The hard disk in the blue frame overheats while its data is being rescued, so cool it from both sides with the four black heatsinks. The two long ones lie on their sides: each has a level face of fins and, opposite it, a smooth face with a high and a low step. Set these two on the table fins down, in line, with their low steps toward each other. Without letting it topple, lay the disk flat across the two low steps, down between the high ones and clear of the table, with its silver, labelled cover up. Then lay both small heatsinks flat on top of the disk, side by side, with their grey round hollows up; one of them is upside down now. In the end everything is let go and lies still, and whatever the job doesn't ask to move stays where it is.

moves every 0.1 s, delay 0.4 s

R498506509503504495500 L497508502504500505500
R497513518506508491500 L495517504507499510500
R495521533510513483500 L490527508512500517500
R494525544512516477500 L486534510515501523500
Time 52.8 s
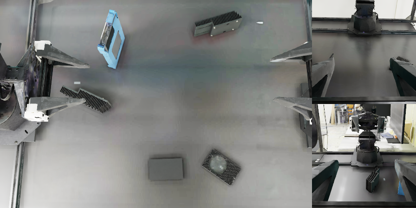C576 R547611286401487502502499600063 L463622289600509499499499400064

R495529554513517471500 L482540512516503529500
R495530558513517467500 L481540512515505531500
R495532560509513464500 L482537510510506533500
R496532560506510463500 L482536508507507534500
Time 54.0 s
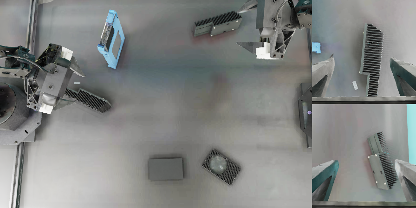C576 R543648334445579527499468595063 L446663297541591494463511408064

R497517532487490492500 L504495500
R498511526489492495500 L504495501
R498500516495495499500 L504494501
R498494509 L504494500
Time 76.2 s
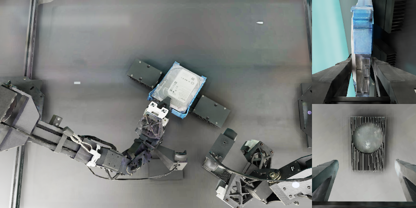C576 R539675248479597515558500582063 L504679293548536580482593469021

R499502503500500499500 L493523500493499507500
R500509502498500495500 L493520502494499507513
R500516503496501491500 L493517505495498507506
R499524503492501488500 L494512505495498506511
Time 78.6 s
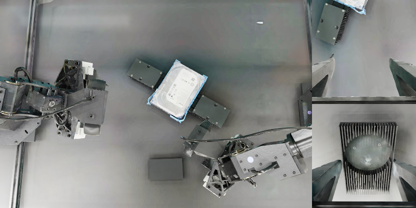C576 R537686251499600499558501582055 L463643287550586512488521403062

R455482563 L498515495494500503500
R457488561501498499490 L502517496497501505500
R459492557500496499490 L504517497498501505500
R467496546500496499490 L504518497498500505500
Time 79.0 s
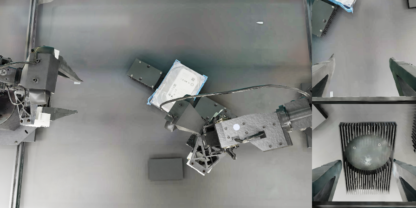C576 R523676268497600499556502583055 L453638287561579498494503400062

R474497537500496499490 L503518497499500505500
R485497521 L503513498499500504500
R493496509 L502508499
R497496502 L501504499
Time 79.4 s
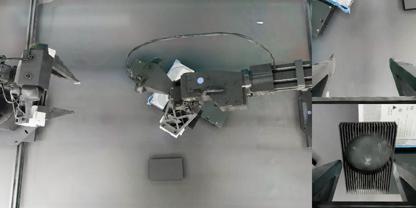C576 R511673286499600500553500585055 L453639286561579497493502400062

R497495501
R498496501
R498496500
R498496500
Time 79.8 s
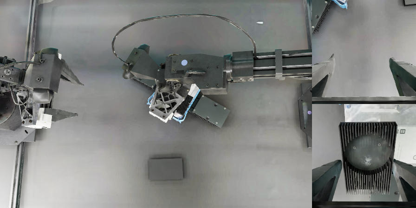C576 R506674293501600500551499586055 L454642286558581496493500400062

R499496500
R500497501
R499497500
R500498500
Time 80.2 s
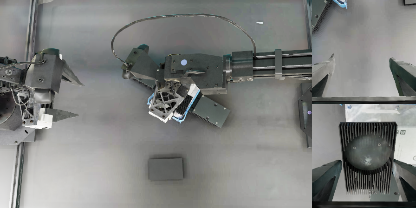C576 R506674293501600500550499586055 L454642286558581496493500400062

R499497500
R500498500
R499497500
R500498500
R500498500
R499497501
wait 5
R503513502500501498490
R506525504500502496490
R506531504499502496490
R508536504499503495490
R508534504499503495490
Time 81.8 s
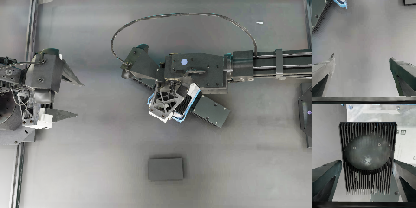C576 R505673293500600500550500587055 L454642286558582496493500400062

R507533502499502495490
R507527501499502496490
R508524500500501496490
R508519499500501496514
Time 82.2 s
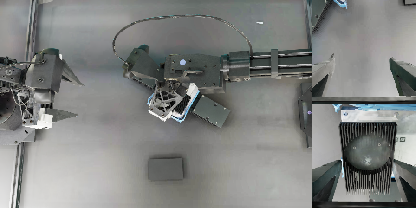C576 R505678295500600500551500586055 L454642286558582496493500400062

R507517499500501496509
R503506499500501498508
R500497500500501500500
R501493499
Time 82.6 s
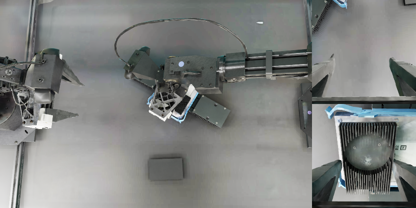C576 R505683295501600500552500585055 L454642286558582496493500400062

R500489499
R501485498500500502500
R503482497500499505500
R503480494500496512500
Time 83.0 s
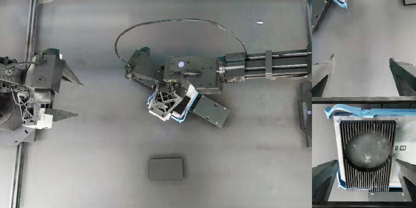C576 R506682295501600500552500585063 L454642286558582496493500400062

R503479492501495519500
R503483488502493526500 L501501500
R504484487503491531500 L502501499500500501500
R504487484505490533500 L508504495500501504500
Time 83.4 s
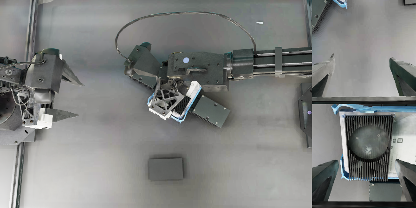C576 R505674295493600500551504586063 L454642286558582496493500400062

R505489484505491533500 L514507490499502507500
R506491483506491532500 L526510480499502511500
R507492485506492532500 L535513474499502514500
R507494483508493530500 L544517467500502515500
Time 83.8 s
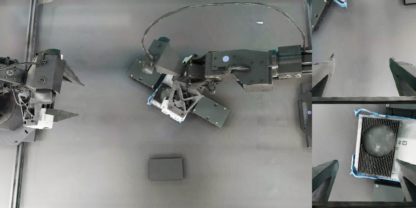C576 R505666293461592501540516590063 L454643286557582496493500400062

R508497484508494529500 L549520465500501515500
R509500483509494527500 L553522461501500513500
R509500482509494526500 L555523460501498511500
R509502484510495524500 L556526458501497509500
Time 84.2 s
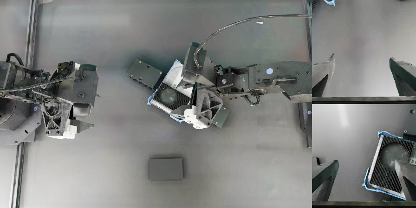C576 R506658288423564502520521596063 L465650278540591494492498400062

R509504485511496523500 L557528457502496507500
R510510486511497520500 L554529460502495505500
R510511487510498518500 L550528462502495504500
R509514490508499513500 L539521469501495502500
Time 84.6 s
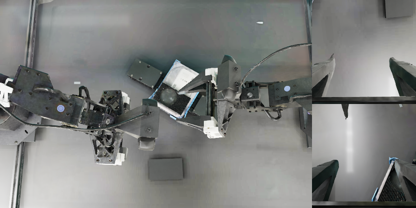C576 R508652283405531502507515599063 L484662265524597496495497400062

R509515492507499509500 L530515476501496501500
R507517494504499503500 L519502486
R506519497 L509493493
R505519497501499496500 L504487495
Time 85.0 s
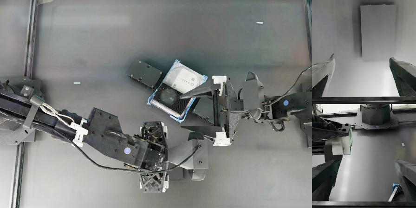C576 R510649279400503502502504600063 L501676252516599500502500400062

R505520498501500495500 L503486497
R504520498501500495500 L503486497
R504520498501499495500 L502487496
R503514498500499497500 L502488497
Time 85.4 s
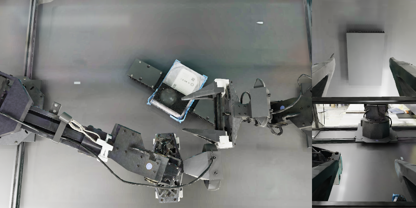C576 R510648278400496502502501600063 L505680250514599502504501400062

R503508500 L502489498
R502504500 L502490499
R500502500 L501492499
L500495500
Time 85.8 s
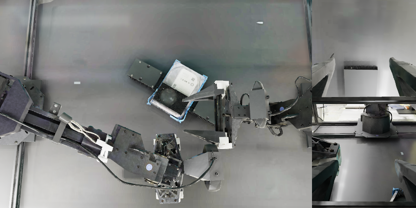C576 R511652278400499502502500600063 L505679249515599502504501400062

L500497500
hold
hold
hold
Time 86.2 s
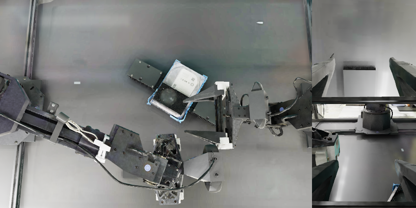C576 R511654278400500501501500600063 L506677249517599501504501400062

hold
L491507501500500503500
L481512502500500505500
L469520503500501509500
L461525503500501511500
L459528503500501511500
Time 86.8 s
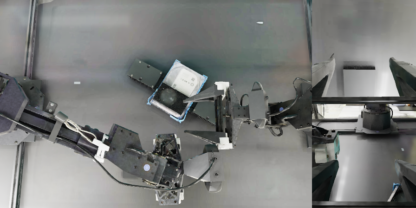C576 R511654278400500501501500600063 L506676249517599501504500400062

L458529502501502511500
L465534503501502510500
L471538503501502509500
L481534503501501507500
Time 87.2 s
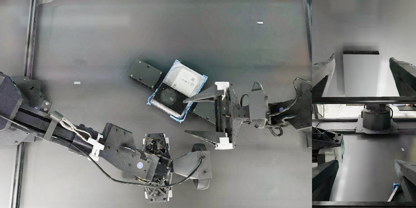C576 R511654278400500501501500600063 L496682250508600501504500400062

L487531503502501505500
L490526504502501505500
L492523503501500504500
L492519503501500504460
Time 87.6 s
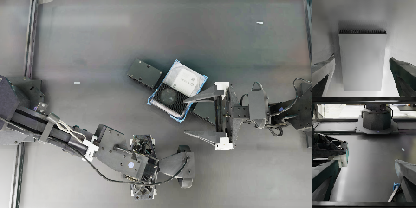C576 R511654278400500501501500600063 L486691250499600500503500400062

L492517503501501504460
L493512504501500503460
L494510503501501503460
L497501502501501501460
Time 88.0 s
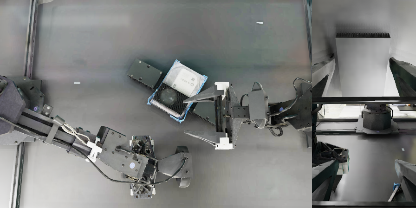C576 R511654278400500501501500600063 L486694250499600500503500400059

L501492500500500500490
L500485504498500497490
L499478507497500493490
L502474511493501485490
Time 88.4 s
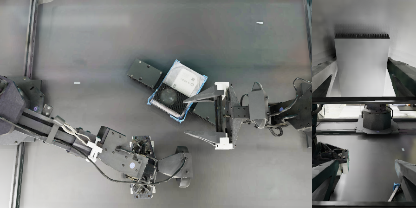C576 R511654278400500501501500600063 L486694250499600500503500400055

L504472514491501478490
L508470519489500470490
L509470522489500466490
L510470525491499463490
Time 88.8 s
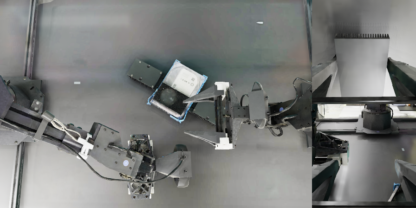C576 R511654278400500501501500600063 L486687250506600497502497400055

L510472527493498463490
L509474528496497463490
L509475530498496464490
L508479530501495466490
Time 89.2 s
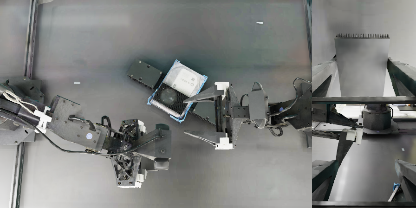C576 R511654278400500501501500600063 L490672256548586483496482402055

L507482531503494468490
L507486531504492470490
L506489531506492471490
L504496528508492475490
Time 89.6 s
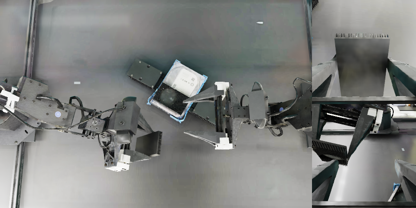C576 R511654278400500501501500600063 L494661263579558481490481402055

L503501526509492478490
L501505521508493483490
L499509518507493488490
L499513512505496495490
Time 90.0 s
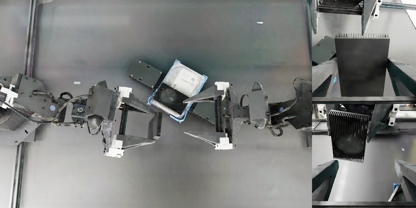C576 R511654278400500501501500600063 L497650272597522489491488401055

L498517507503498501490
L498518505503498504490
L498518504502499504490
L498517504502499504490
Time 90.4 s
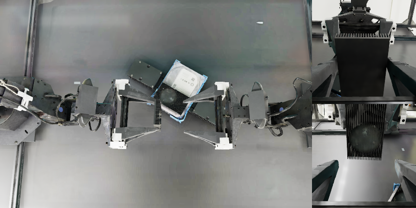C576 R511654278400500501501500600063 L498646278600498497497497400055

L498518504502499504490
L498514503502499504490
L499508503
L500504502
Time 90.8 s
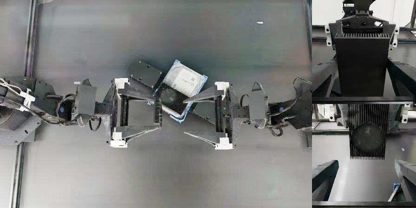C576 R511654278400500501501500600063 L498647279600498498498498400055

L499502501
hold
hold
hold
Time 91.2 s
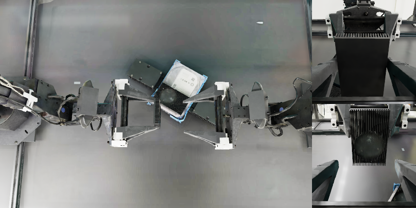C576 R511654278400500501501500600063 L497650279600500499499500400055

hold
hold
R493502501
R486502504500501501500
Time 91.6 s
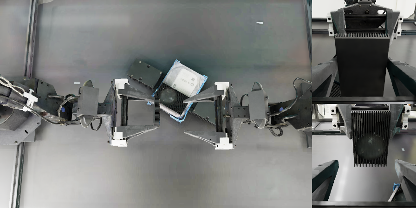C576 R511654278400500501501500600063 L497650280600501499499500400055

R479506504
R476509506
R474509506
R474509506
R477505504
R480502503500500501500
